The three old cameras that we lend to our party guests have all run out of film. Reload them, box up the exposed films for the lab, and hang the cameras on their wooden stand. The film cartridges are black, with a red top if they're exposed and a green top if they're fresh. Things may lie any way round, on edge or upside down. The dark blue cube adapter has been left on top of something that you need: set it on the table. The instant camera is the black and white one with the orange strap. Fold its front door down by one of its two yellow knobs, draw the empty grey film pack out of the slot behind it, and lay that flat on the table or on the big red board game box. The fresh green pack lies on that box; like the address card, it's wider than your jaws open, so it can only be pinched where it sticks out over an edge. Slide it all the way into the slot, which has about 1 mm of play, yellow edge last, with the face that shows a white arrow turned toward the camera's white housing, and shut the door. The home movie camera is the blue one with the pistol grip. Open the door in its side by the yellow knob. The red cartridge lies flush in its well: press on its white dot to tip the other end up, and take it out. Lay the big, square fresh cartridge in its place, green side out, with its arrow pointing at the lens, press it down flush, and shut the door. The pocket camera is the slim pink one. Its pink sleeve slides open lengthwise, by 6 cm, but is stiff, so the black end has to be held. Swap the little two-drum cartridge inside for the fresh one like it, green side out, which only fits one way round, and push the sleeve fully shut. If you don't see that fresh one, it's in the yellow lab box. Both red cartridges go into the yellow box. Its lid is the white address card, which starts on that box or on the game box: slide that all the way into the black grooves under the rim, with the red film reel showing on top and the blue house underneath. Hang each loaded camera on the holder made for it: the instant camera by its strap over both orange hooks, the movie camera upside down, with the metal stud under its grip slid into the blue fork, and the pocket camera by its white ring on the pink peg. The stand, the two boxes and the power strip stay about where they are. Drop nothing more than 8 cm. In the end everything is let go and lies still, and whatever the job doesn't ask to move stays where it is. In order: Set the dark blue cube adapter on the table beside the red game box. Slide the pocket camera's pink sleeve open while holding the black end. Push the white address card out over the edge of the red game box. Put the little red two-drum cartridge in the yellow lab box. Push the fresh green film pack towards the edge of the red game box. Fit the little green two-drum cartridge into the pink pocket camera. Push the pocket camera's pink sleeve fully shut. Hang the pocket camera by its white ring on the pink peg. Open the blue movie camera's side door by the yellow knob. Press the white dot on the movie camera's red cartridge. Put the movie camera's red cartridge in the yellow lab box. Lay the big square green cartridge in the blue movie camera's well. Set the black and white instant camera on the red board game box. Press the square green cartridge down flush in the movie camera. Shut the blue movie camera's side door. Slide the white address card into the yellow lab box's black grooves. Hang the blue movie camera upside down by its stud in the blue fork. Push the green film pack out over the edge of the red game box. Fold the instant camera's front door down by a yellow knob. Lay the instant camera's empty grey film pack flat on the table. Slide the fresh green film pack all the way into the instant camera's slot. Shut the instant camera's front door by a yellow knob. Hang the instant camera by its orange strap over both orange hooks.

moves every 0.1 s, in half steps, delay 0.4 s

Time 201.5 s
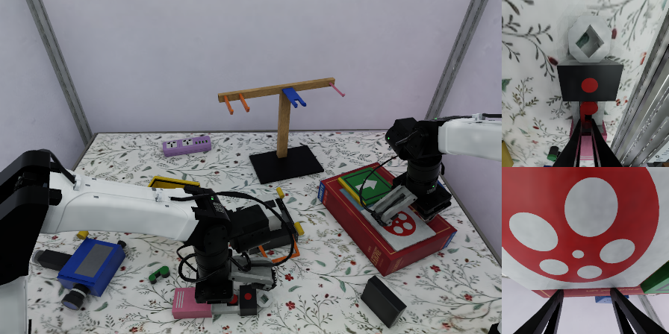C540 R597646375530594514461499592060 L482657330499600498504498400013

R461500461491502514500
R463500462491502514500
R465500461490502512500
R467500462490502512500
R467500462490502512500
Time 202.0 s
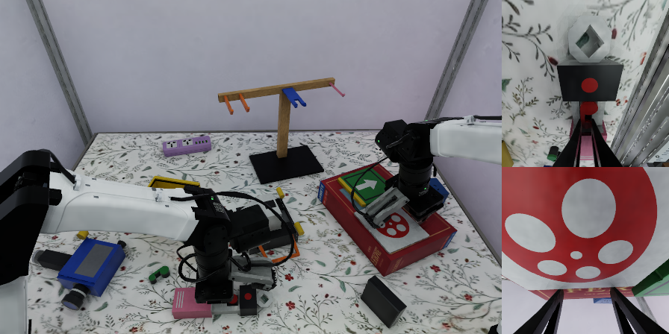C540 R592646374530594515460498592060 L482657330499600498504498400013

R469500464490502512500
R473500464490502512500
R478500467490502512500
R483500468490500512500
R483502468490500512500
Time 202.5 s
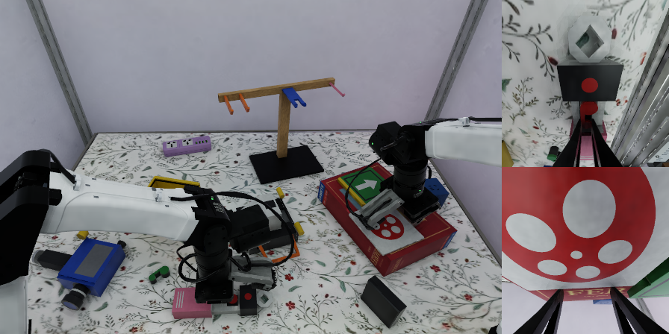C540 R589646373530594515461497592060 L482657330499600498504498400013

R483500468490500512500
R483502470489500510500
R489502476490500508500
R496500483492500505500
R500500488493500503500
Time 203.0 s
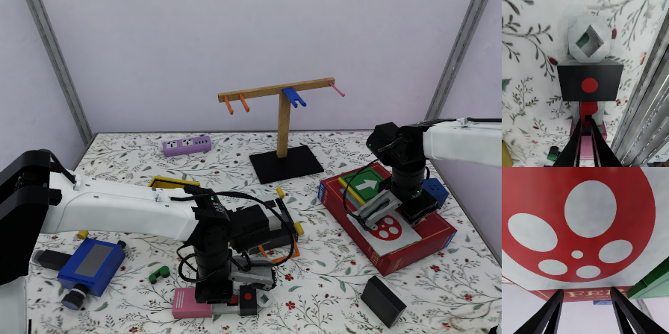C540 R587645371529595515461497592060 L482657330499600498504498400013

R503500492
R504500498
R507500500
R506498502
R506498502
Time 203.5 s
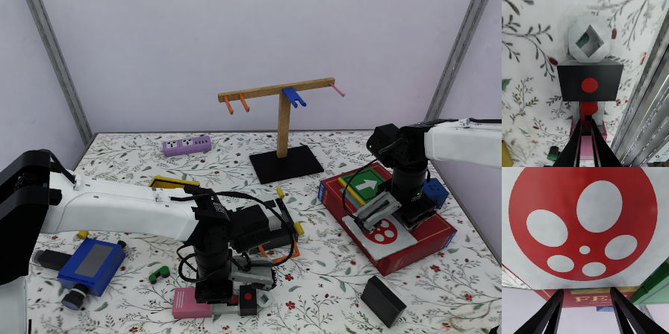C540 R585646368524596511461499592060 L482657330499600498504498400013

R506498502
R506498502
R506498502
R504498500
R503498502
hold
R511488505 L500486500
R516476508 L501472498
R520458510 L502460501
R520442520 L503448499
R516428531512500500500 L500438500
R511420535516500501500 L497428501500498500500
R507438530516500501500 L491422514498490499500
